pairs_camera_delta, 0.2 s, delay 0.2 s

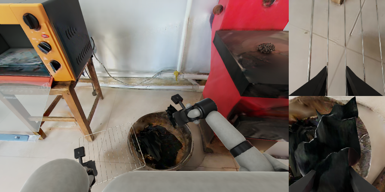R 169 121 748, -26 32 91, 87 -33 37, 33. L -283 353 717, -19 17 97, 94 -24 23, 26. Base. Camera 865, -1 -71 -70

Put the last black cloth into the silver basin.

R: position x=+6 y=+80 z=+64 rotation rx=-3.3 ry=+4.2 rz=+6.4 grip=-33 | L: position x=+0 y=+0 z=+0 rotation rx=-0.1 ry=+0.0 rz=+0.0 grip=-26 | base forward=+0 left=+0 turn_left=+0.0
